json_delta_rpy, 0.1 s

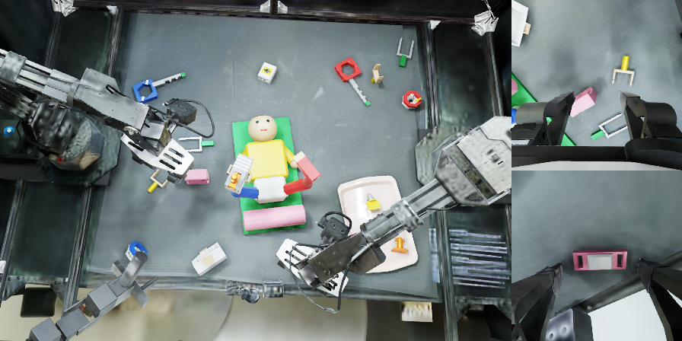R -269 -93 15, 0 0 -100, -52 -85 0, 65. L -80 221 114, -11 -5 -99, 47 88 -10, 56. Camera -292 25 909, 28 0 -96, 5 -100 1

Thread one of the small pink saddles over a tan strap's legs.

{"right": {"position": {"x": -0.2, "y": -0.1, "z": -0.5}}, "left": {"position": {"x": 2.0, "y": 7.5, "z": -10.0}, "rotation": {"roll": 0.2, "pitch": -1.0, "yaw": -0.8}, "grip": 0.79}}
